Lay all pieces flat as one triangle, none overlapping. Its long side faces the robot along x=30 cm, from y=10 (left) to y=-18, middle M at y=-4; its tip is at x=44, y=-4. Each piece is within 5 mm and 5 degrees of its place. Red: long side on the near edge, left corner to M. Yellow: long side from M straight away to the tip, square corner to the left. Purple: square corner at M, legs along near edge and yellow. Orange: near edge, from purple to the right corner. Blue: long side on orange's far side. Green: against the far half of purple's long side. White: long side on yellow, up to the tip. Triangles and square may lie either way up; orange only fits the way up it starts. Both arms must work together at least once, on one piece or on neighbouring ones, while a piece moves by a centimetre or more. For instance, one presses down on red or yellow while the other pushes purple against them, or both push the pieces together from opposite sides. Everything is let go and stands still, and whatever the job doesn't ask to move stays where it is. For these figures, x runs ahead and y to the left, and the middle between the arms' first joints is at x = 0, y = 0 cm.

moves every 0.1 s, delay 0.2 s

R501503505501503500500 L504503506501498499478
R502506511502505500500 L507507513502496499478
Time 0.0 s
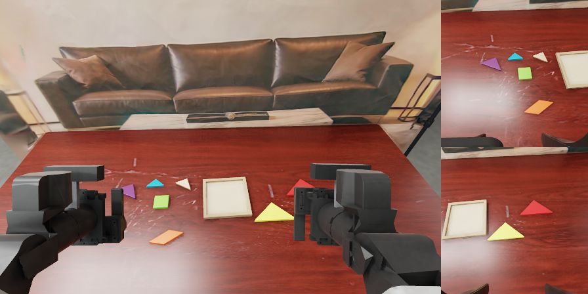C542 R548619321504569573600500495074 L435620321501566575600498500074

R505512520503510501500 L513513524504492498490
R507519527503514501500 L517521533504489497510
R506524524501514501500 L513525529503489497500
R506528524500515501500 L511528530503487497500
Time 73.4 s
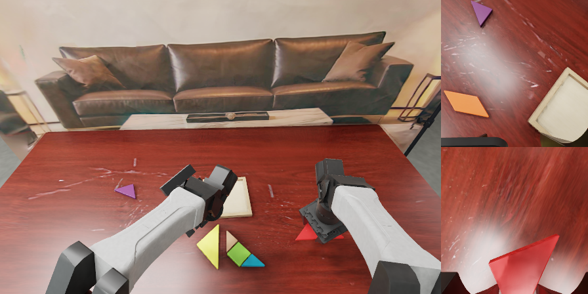C542 R561658336524594523540512409046 L478656347460574555569485570070

R468486497505502502490 L470481523511501505500
R463487495505502502490 L465482524511501506500
R472487497504502501490 L473482519509501504500
R470488496504502502490 L471481521510501504500
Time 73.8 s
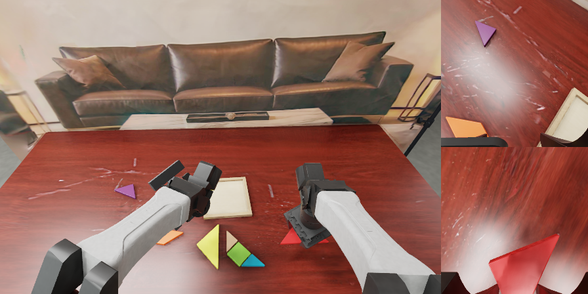C542 R548658333522595524541513410046 L466656353455568558570486570070

R469488495503503502490 L470480523510501505500
R464488493503503502490 L464482524510501506500
R472488495503502502490 L472482520509501505500
R470488494503502502490 L470483520509501505500
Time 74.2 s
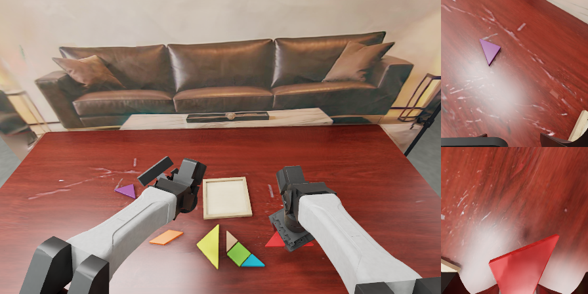C542 R537658331520595523540514409046 L456655359451562561570486570070

R469489493503503502490 L470483521509501506500
R464489492503503503490 L465483523510501506500
R471489494503502502490 L474485518509501505500
R470488494502502502490 L470487519508501506500
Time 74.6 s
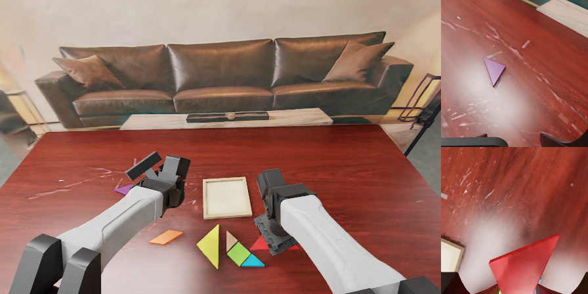C542 R527658329519595523540514409046 L446654365448556564570486570070

R468488494502503502490 L469488520508501506500
R463488493502503503490 L464489524508501507500
R470487498503502502490 L472493519506501506500
R467488500503502503490 L470500519505501506500
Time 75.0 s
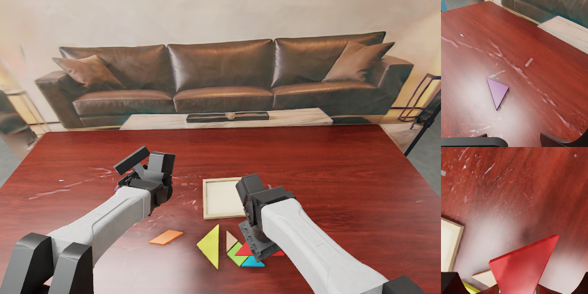C542 R517658324518596522539513409046 L436650371444549567570485570070

R465489501503503503490 L471504520504502507500
R459491499502503503490 L466505523504502507500
R469494500501502502490 L477504518503503505500
R467495498 L484510514501503504500
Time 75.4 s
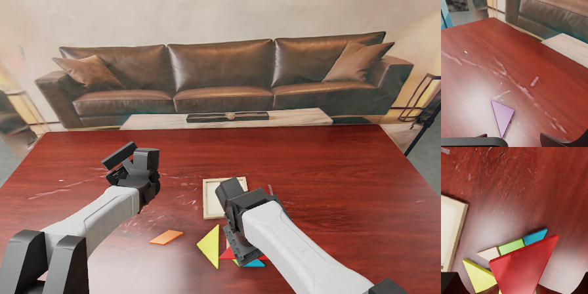C542 R506657322515596523539516409046 L425651377440542568570487570070

R466495497500503502490 L493515512500504503500
R460494496500503502490 L496521512499504502500
R454495494 L499524509498504501500
R453497493499502502490 L502521507498503501500
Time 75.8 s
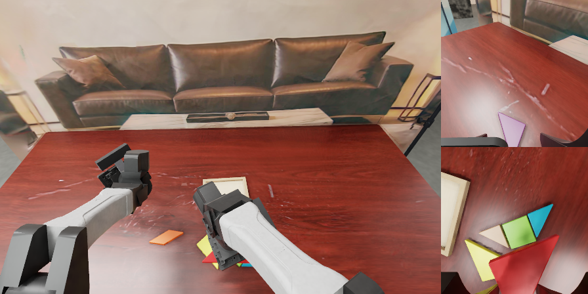C542 R495657320515596522538515409046 L419656379438541567570491571070

R458497494499503501490 L502514505499503500500
R472497498499503501490 L501506506
R483505499498503499490 L502500506
R490511499497503498490 L501498506
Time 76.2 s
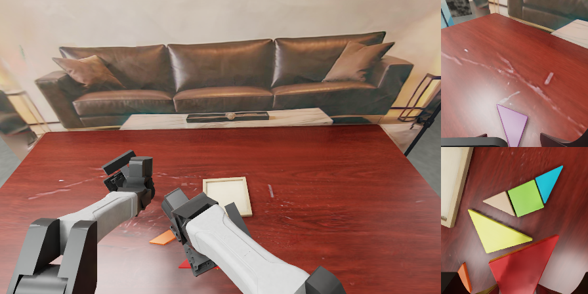C542 R481657317514597521538514409046 L419663379438543566571495570070

R491514500496502497490 L501499505
R491514500497501498490 L501499505
R491507501 L501499505
R492503502500500500490 L501499505
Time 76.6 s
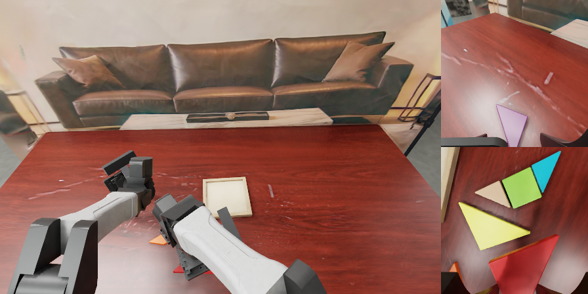C542 R480663316518597515536508407046 L419663379438543566571494570070

R493503502500500500490 L501499504
R494505503499500499490 L501499504
R495507503 L501499504
R494506503499499499490 L501499505
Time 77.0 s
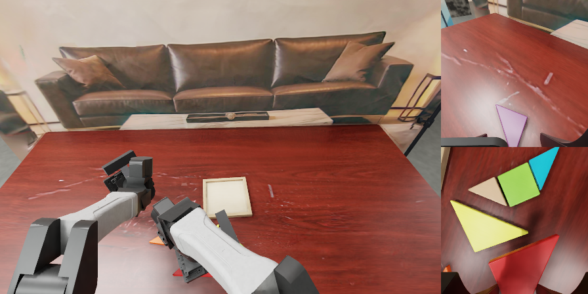C542 R480665315520597514536506407046 L419663379438543566571494570070

R494503503 L502499504
R494501504 L501500504
R494498504 L501500503
R493497504 L501500503
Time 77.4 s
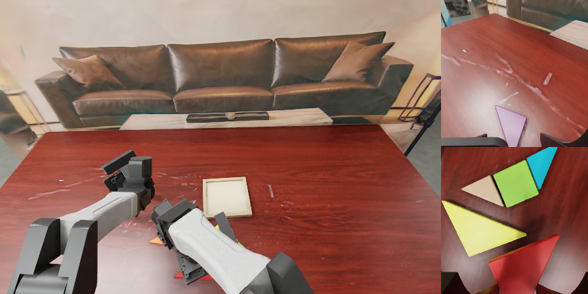C542 R480668315522597512536503407046 L419662380439543567571494570070

R493497504 L501500503
R493496504 L501500503
R494496504 L501500502
R494496504 L501500503
R493496504 L501500503
R493497504 L501500503
R494496504 L501500503
R494497505 L501500502
R494496505 L501500502
R493496504
R493496504
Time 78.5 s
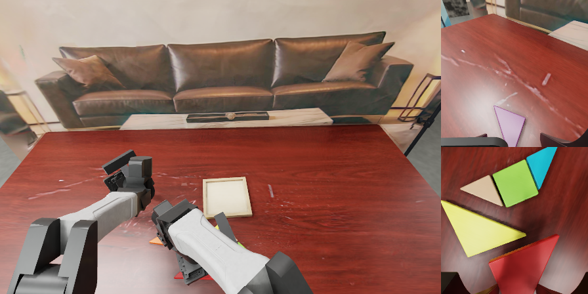C542 R480668315522597512536503407046 L419662380440543567572493569070

R494497504
R494497505
R494496505
R493496505
R493496505
R494496505
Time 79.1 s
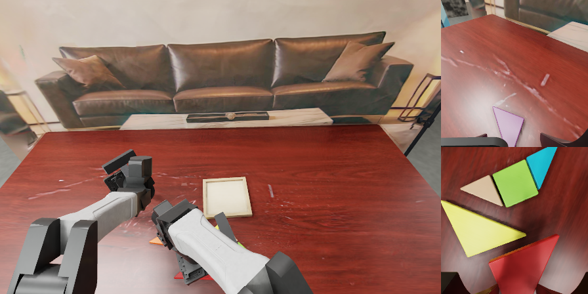C542 R480667315522597512536503407046 L419662380440542568572493569070

R494497504
R494497504
R494497504
R494497504
R494497504
R494497504 L496509502498500500500
R494497504 L493515505497500500500
R496498503 L493516505496500500500
R498500501 L493513506497500500500
L496507506498500500500
L497503506
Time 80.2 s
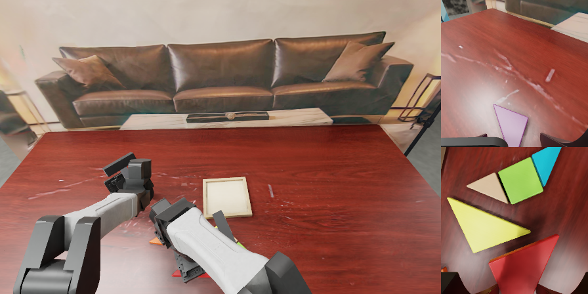C542 R478667316520597513537505407046 L417669381440545566572495569070

L498503505498500500500
L497505504
L497506503497500501500
L497507501497501501500
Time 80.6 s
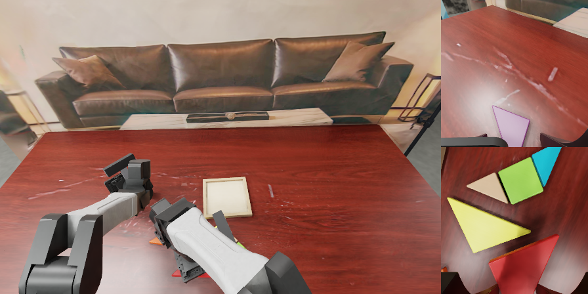C542 R478667316521597513537505407046 L416670383439545566572496569070

L497507501497501500500
L498504501
L499500502
L500498501
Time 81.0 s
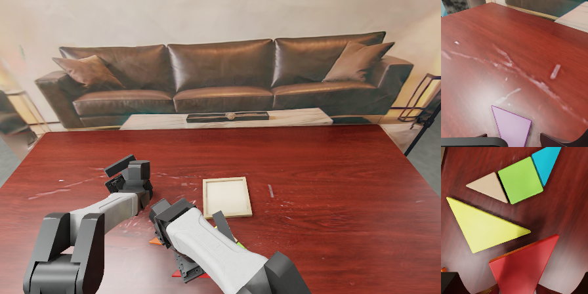C542 R478667316521597513537504407046 L415673383440546565572497569070

hold
hold
hold
R502504501499500499490 L500499500499500500460
R504509501 L500499500498500501460
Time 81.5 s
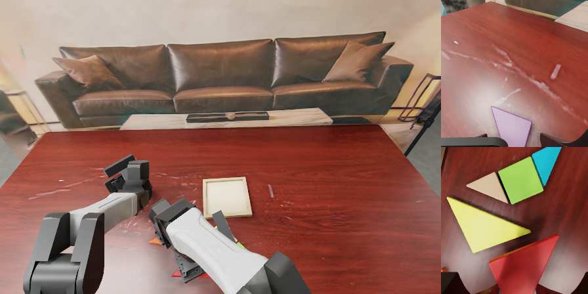C542 R478667316521597513537504407046 L414673384440546565572497569070

R505513501497500498490 L500500500499500500468
R507516502497500497490 L500501499499500500488
R507516501497500497490 L500501498499500500490
R506514501497500498490 L500501498499499500490
